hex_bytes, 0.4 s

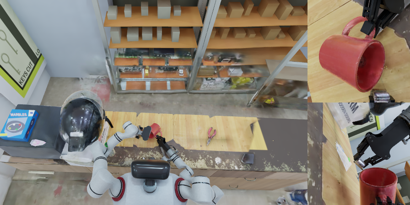R 42 1259 530, -59 10 80, 21 -94 27, 10. L -81 1274 565, 16 94 31, -36 35 -87, 27. Camera 1342, 1 83 55, 100 -1 0

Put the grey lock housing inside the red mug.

800800800800800800FFF8738777828AF92754FFF4
